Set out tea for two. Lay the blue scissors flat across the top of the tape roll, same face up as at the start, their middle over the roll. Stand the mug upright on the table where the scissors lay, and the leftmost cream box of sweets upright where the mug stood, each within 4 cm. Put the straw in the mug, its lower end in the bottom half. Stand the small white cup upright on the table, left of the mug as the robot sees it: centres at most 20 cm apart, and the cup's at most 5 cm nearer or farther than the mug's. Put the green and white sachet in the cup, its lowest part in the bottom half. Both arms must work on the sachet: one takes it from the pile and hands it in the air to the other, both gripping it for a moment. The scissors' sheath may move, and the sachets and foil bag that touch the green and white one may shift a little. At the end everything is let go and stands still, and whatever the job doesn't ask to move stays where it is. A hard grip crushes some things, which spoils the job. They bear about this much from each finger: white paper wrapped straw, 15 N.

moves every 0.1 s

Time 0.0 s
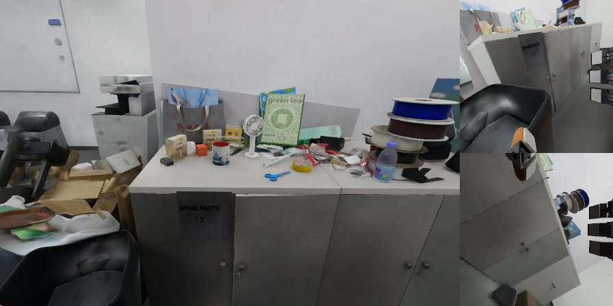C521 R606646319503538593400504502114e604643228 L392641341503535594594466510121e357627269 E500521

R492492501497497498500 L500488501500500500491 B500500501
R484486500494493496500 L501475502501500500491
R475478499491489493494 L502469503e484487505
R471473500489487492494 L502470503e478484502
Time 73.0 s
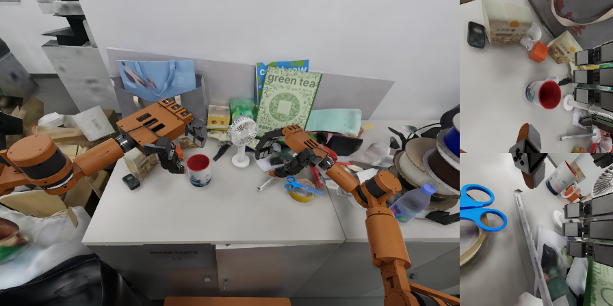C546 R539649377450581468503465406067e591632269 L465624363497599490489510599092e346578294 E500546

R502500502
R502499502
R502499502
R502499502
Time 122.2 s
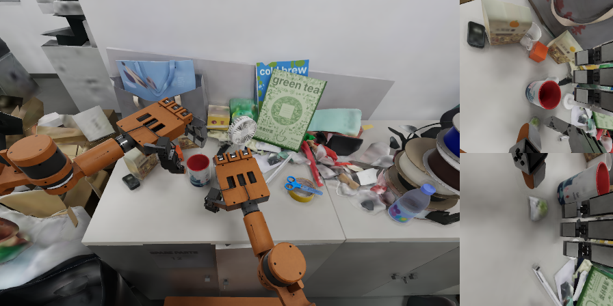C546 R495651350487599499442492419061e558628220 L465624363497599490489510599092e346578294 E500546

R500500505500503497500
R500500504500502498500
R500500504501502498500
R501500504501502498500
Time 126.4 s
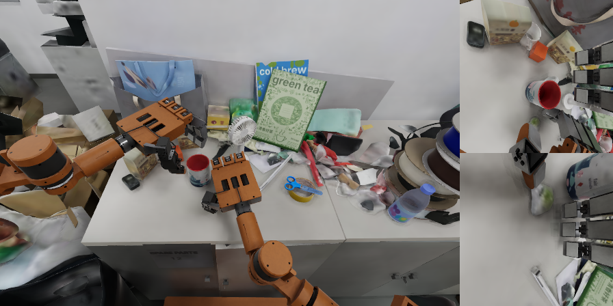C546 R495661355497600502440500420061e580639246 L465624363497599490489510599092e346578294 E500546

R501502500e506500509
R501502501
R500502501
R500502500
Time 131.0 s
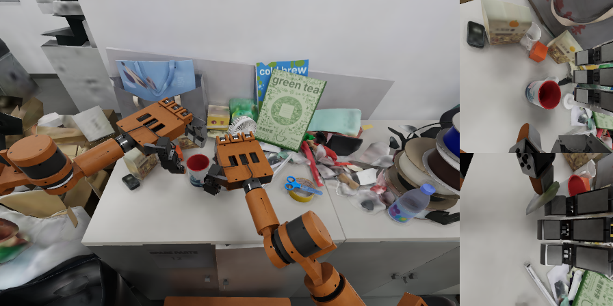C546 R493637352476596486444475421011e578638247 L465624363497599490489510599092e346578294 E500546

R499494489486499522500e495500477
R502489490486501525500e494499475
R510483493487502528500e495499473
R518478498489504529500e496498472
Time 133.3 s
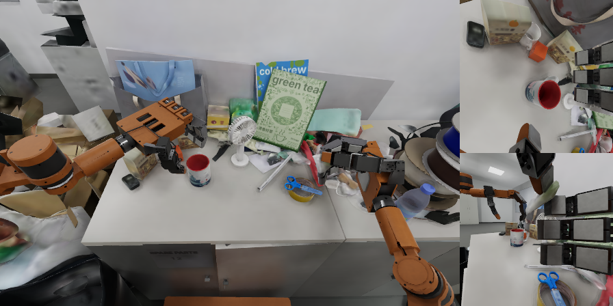C546 R563608352400503505494419441011e573631211 L465624363497599490490510599092e346578294 E500546

L504498508501502500500e503502502
L506497511503504500500e504502503
L508495515504505501500e506502505
L509495518504506501500e508503506
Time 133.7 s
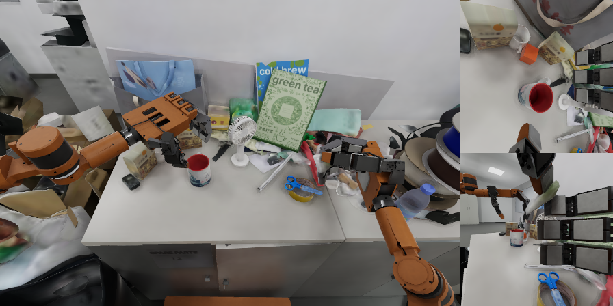C546 R563608352400503505494419441011e573631211 L468622369495600494496505600092e349579296 E500546

L509494520504507501500e509504506
L508494521504508501500e510505507
L509494522504509501500e512505508
L507496522505509502500e513505508
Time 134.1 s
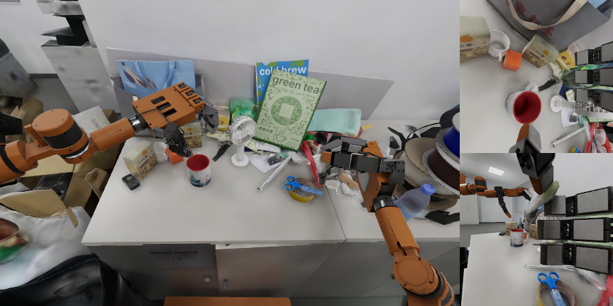C546 R563608352400503505494419441011e573631211 L471620377493600501506500600092e352580299 E500546

L506497520504509501500e514505508
L505499519503510502500e515505509
L504500516503510502500e516505509
L499502517504510502500e516506508
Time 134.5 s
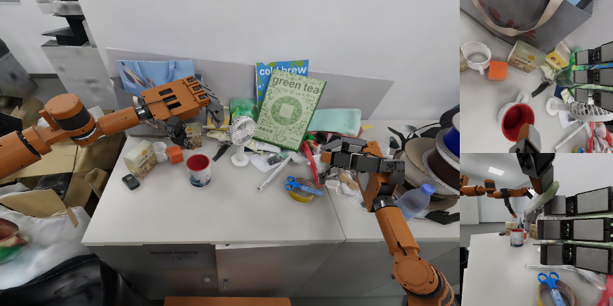C546 R563608352400503505494419441011e573631211 L473619386491599508522494597092e360583303 E500546

L500504511501511501500e517506508
L497506509501511502500e517505508
L497507505501511501500e517505508
L496509501500511500500e517505507
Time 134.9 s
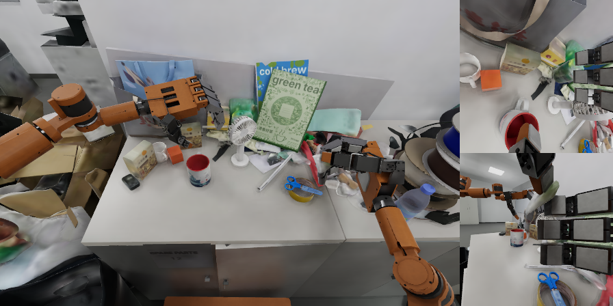C546 R563608352400503505494419441011e573631211 L471622390491599511538493592092e367585306 E500546

L495511497499511500500e517504506
L495511493499511500500e516504506
L495511490499511500500e516504505
L495511488498510499500e516503505
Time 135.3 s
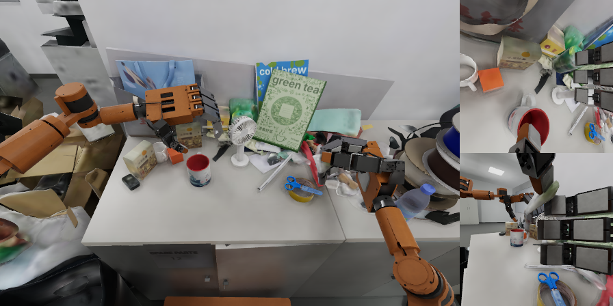C546 R563608352400503505494419441011e573631211 L469626387493599511550494586092e373587308 E500546

L495511486497510499500e514503504
L495510484497509498500e514503504
L496509483498508498500e510502502
L496508485498508498500e511502503
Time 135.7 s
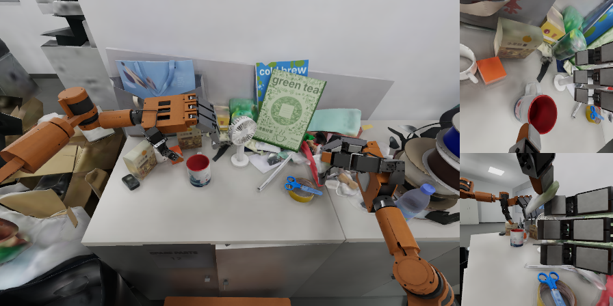C546 R563608352400503505494419441011e573631211 L467631380497600507562496578092e378588310 E500546

L497506486498507498500e511501503
L498505488498505498500e506501501
L498504491499503499500e504501501
L499502495499502499500e502500500
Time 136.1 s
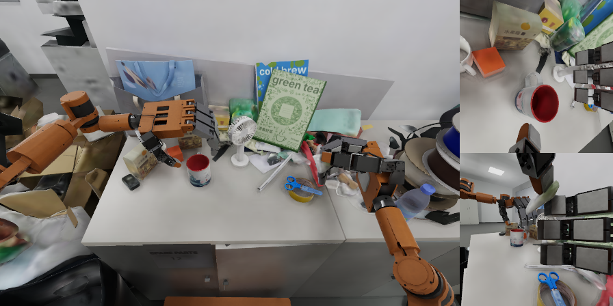C546 R563608352400503505494419441011e573631211 L466633376500600505567497574092e381589310 E500546

Le503500501
hold
hold
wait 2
L504504499500501500500
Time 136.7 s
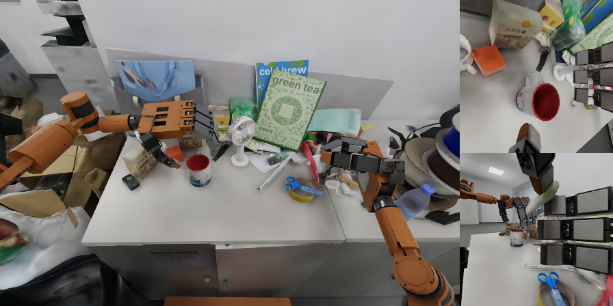C546 R563608352400503505494419441011e573631211 L465633376500600505568497574092e382589310 E500546

L509507498
L509507498500502500500
L505510499
L503513498
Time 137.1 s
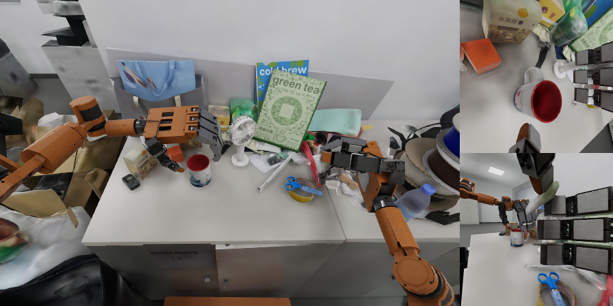C546 R563608352400503505494419441011e573631211 L468638375500600505569497572092e389588312 E500546

L503513499
L502512499
L501512499
L500513499
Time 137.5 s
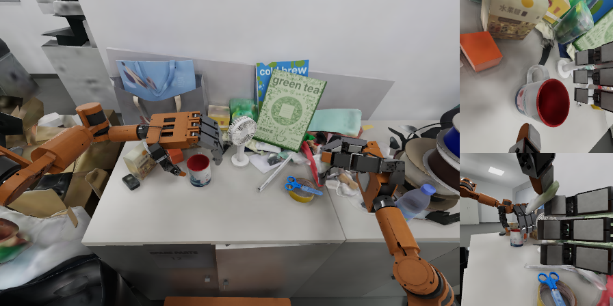C546 R563608352400503505494419441011e573632211 L469643375500600505569497572092e395587313 E500546

L501512499
Re494507503 L501509500e505514499
R500502499 L500509500e506513498
L500505499500501501484
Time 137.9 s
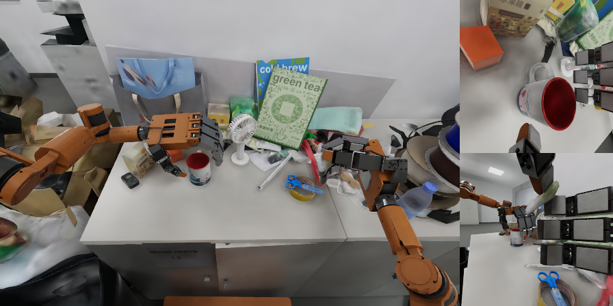C546 R561605350400503507494419441011e568630210 L467643375500600505570497571083e394587315 E500546

R500498500 L502502500500501501484e508507499
R500498500 L503501500500501500487e508508498
L503502500500501500484e509506499
L501502500500500500493e508504499
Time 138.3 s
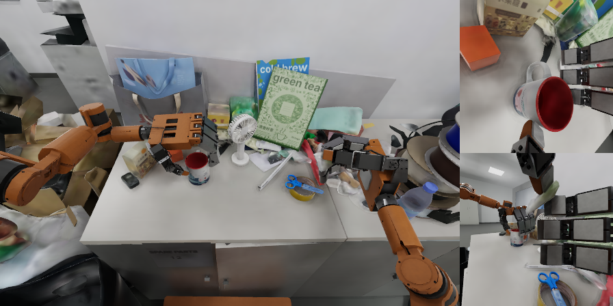C546 R561605350400503507494419441011e568630210 L469643375500600505570497571057e396588315 E500546

L501501500499500500491
Le505502500
hold
hold
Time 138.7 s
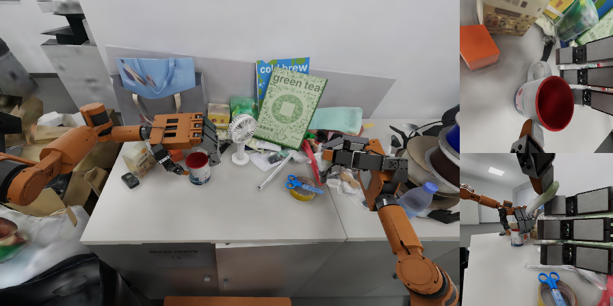C546 R561605350400503507494419441011e568630210 L469643375499600504570497571052e397588315 E500546

hold
hold
hold
L500498500
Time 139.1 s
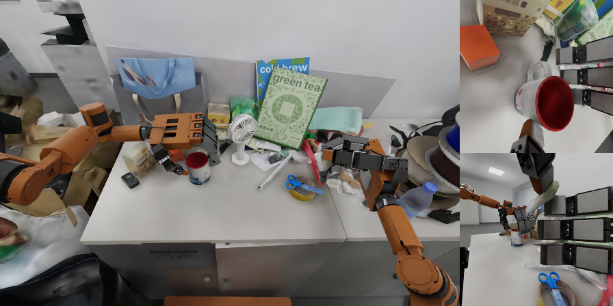C546 R561605350400503507494419441011e568630210 L469643375499600505570497571052e396588314 E500546

L500496500
L500487498
L500479497e477536481
R501498500e495502503 L500466489e462555470
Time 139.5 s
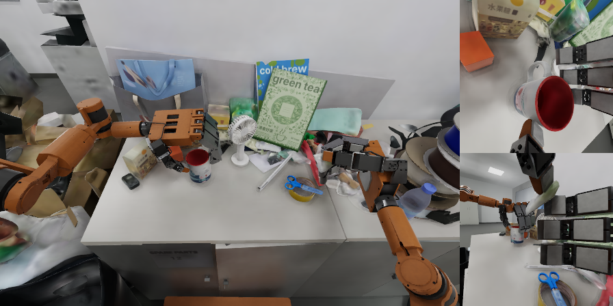C546 R564606351400503505495419441011e572631211 L472638374500600504570498571052e395594311 E500546

R500503500 L498463479e460546470
R500502500 L497481486
L498496498
L499501502
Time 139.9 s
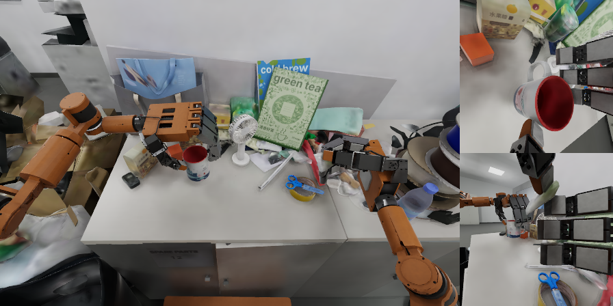C546 R564606351400503505495419441011e571631211 L471630369499600504570497571052e386603304 E500546

hold
hold
hold
hold
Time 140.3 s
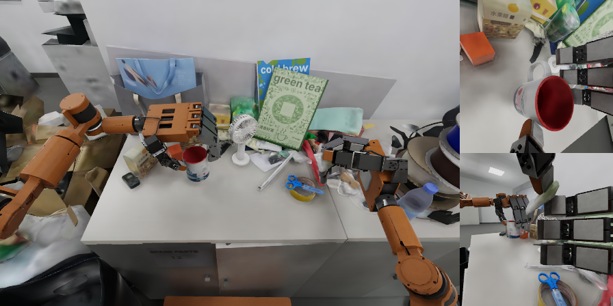C546 R564606351400503505495419441011e571631211 L471630369499600504570498571052e386604304 E500546

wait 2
L504500496501499500500
L509500492500498500500
L510501491500497500500
L510502491
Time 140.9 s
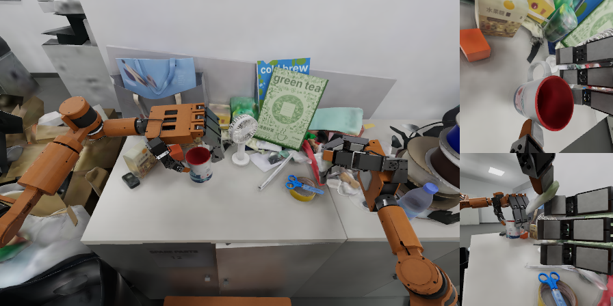C546 R564606351400503505495419441011e571631211 L475630366499600505568497573052e384607301 E500546

L507502494500498500500
L508501494
L510501492500498500500
L510502490500497500500
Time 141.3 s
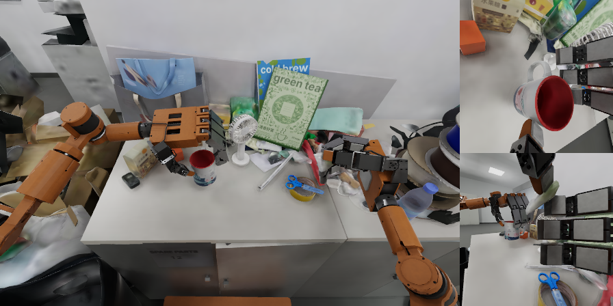C546 R564606351400503505495419441011e571631211 L478630363499600505565497576052e383611297 E500546

L510502491500497500500
L510502491500497500500
L510502490500497500500
L510502491500497500500
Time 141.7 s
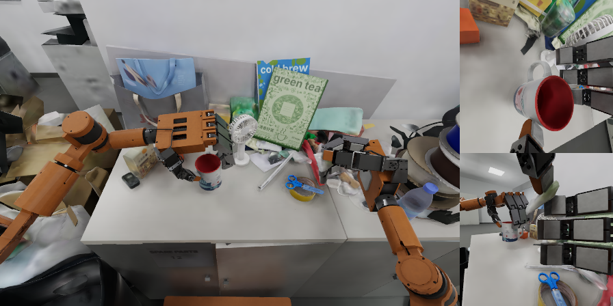C546 R564606351400503505495419441011e571631211 L483630359499600505562497578052e382615293 E500546

L506501495
L506501495500499500500
L510501493500498500500
L511502492500497500500
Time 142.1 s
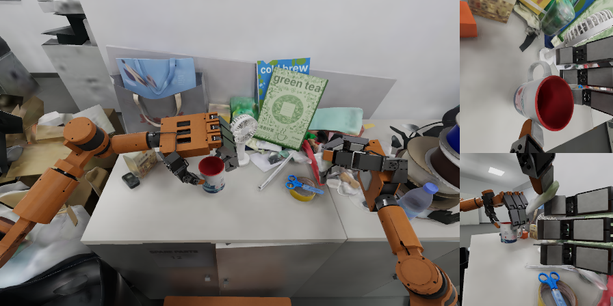C546 R564606351400503505495419441011e571631211 L486630356499600505560497580052e381617291 E500546

L511502492500497500500
L511502492500497500500
L511502492500497500500
L511501492500497500500
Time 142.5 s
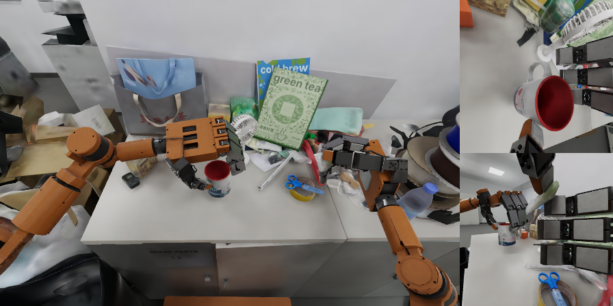C546 R564606351400503505495419441011e571631211 L491631353498600505556497583052e381619288 E500546

L512501493500497500500
L512502494500497500500
L512502495500497500500
L513502495500496500500
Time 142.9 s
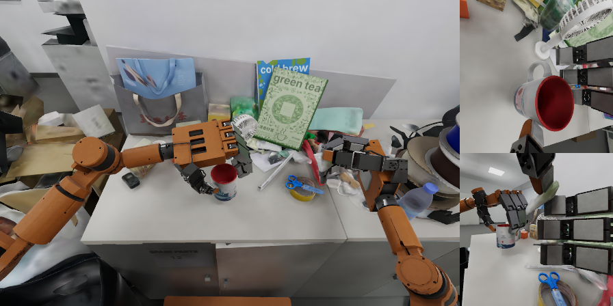C546 R564606351400503505495419441011e571631211 L496632350498600505552497585052e382621286 E500546

L513502495500496500500
L513502495500497500500
L513502495500497500500
L513502495501496500500
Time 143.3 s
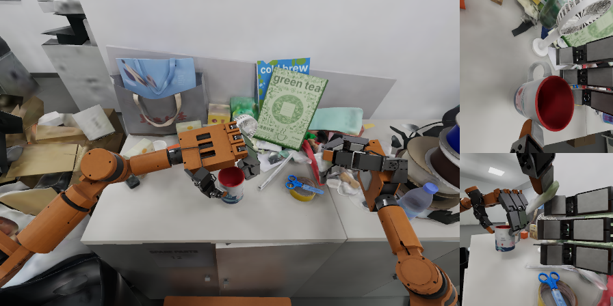C546 R564606351400503505495419441011e571631211 L501632348498600504548497587052e383622284 E500546

L513502496501496500500
L513502496500497500500e502500500
L513502496500497500500e503500501
L513502496501496500500
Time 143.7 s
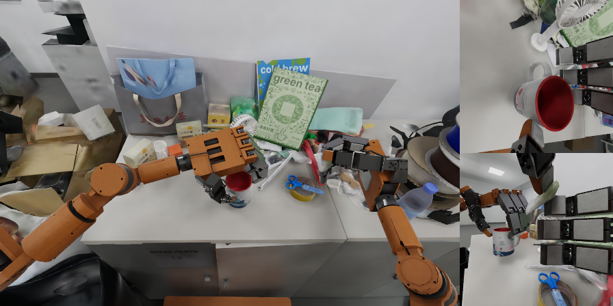C546 R564606351400503505495419441011e571631211 L507633345498600504543497590052e385624283 E500546

L513501496501496500500
L513502496501496501500
L508501497
L507501499501498500500
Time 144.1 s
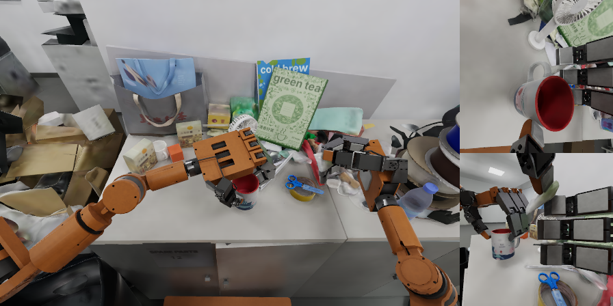C546 R564606351400503505495419441011e571631211 L512634343497600505539497592052e390626280 E500546

L511501497500497500500
L514501495500497500500
L513502495500497500500
L514502495500496500500
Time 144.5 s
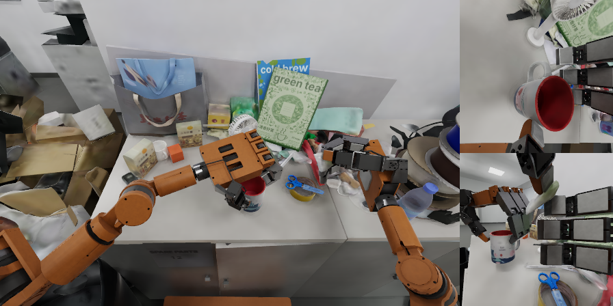C546 R564606351400503505495419441011e571631211 L517634341497600504535497594052e398630275 E500546

L514502496501496500500
L513501495500497500500
L507501497
L508502497500498500500
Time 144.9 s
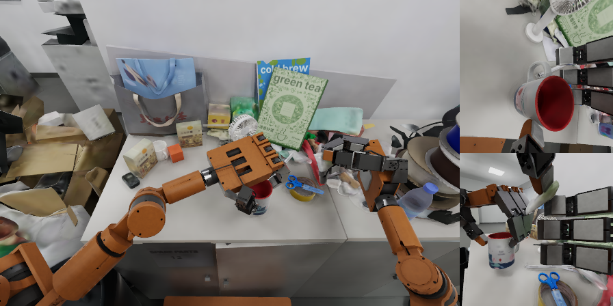C546 R564606351400503505495419441011e571631211 L522635340497600504531497595052e406633269 E500546

L511503496500497500500
L513503495500497500500
L512503495
L510503496500498500500
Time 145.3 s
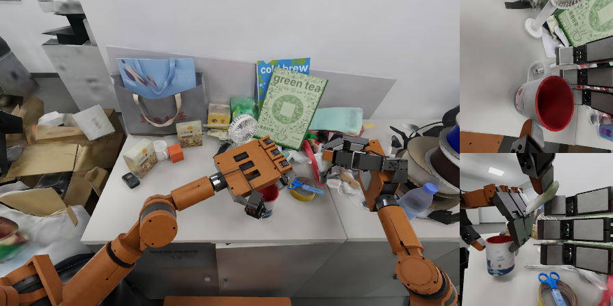C546 R564606351400503505495419441011e571631211 L527636338497600504528497596052e413634263 E500546

L509503497
L507502497500498500500
L506502498
L506504497e500500499
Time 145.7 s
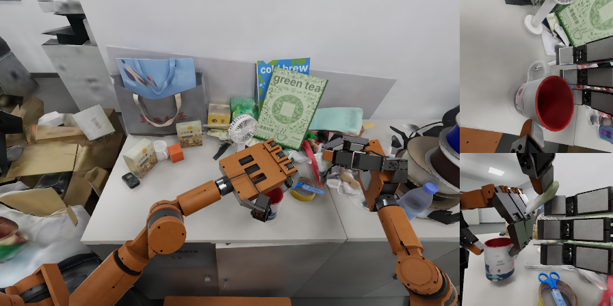C546 R564606351400503505495419441011e571631211 L530638336497600503526498597052e417634260 E500546

L505504497e498500501
L504504498
L504503498
L504503498
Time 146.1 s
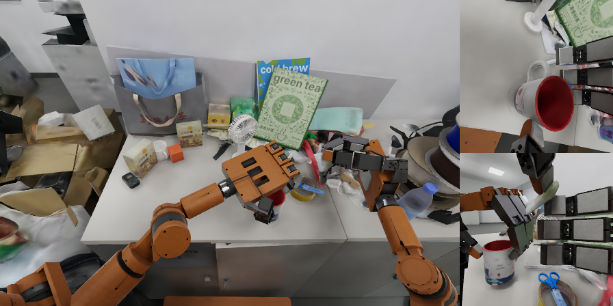C546 R564606351400503505495419441011e571631211 L531639336496600504526497597052e417634260 E500546

L504503498
L504502499
L503502499
L502501499
